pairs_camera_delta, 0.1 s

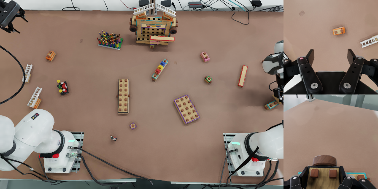R 861 25 1020, 36 85 38, -89 43 -13, 64. L -637 -363 907, 9 19 98, -51 85 -12, 70. Camera 1044, -1 -33 -95

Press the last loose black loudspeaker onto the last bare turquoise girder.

R: position x=+2 y=+1 z=+1 rotation rx=+2.4 ry=-3.5 rz=+1.7 grip=-41 | L: position x=+0 y=+0 z=+0 grip=+1
